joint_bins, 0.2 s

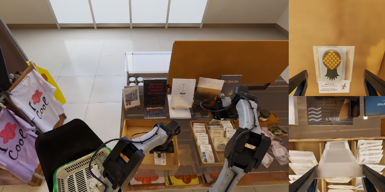R joints -26 120 112 -66 -8 -24, 430 -416 145, 30 1 -95, -2 -100 -2, 60. L joints -46 120 89 -55 -2 -45, 290 -64 40, 8 -3 -100, -2 -100 3, 81. Camera -51 53 876, 67 -4 -74, -4 -100 2

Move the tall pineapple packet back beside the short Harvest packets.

128 127 123 132 127 128 138 128 129 127 130 128 127 214
